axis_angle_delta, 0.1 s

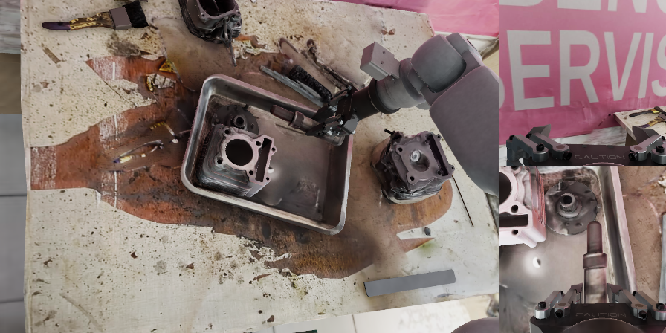R 526 -489 64, 11 24 -97, 90 -43 0, 31. L 419 311 253, 92 -29 -25, -29 -96 1, 101. Camera 146 -2 847, 33 -38 -86, -13 -92 36

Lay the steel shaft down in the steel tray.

right position: 0.0 0.0 -0.7; rotation: -0.03 -0.10 -0.99 0.9; gripper: 0.0
